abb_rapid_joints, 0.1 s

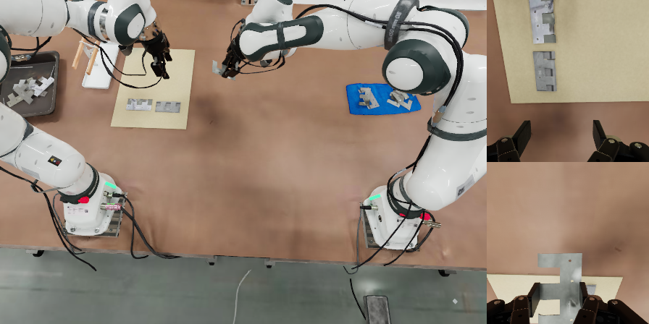R joints 39 32 13 -101 23 152 118, 446 84 161, -1 48 -88, -100 -3 -1, 51. L joints -25 -4 -2 -141 -9 140 -109, 421 288 181, 0 -13 -99, 100 -1 0, 76. Camera -285 1 1067, 37 0 -93, 4 -100 2
T_ROB_R: MoveAbsJ [38.6,32.0,13.2,-100.7,23.4,151.8,117.6], vmax, fine, tool0;
T_ROB_R: g_MoveTo 51.4;
T_ROB_L: MoveAbsJ [-25.1,-4.1,-2.5,-141.3,-9.5,140.4,-109.2], vmax, fine, tool0;
T_ROB_L: g_MoveTo 76.5;

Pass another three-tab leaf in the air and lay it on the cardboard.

T_ROB_R: MoveAbsJ [40.2,37.1,12.3,-95.5,22.4,152.0,119.5], vmax, fine, tool0;
T_ROB_R: g_MoveTo 32.2;
T_ROB_L: MoveAbsJ [-26.3,-1.2,-3.9,-135.4,-9.9,138.2,-113.1], vmax, fine, tool0;
T_ROB_L: g_MoveTo 76.3;
